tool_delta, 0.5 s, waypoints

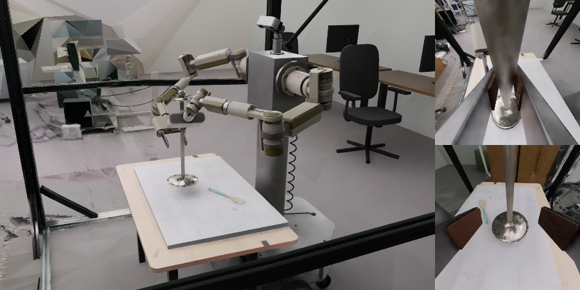R -197 660 1832, 36 51 -78, -91 0 -42, 84. L -162 558 1767, -22 50 83, 97 2 25, 18. Camera 880, 0 34 94, 100 0 0

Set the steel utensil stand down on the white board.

R505500515500500500467 L500500500500500499482
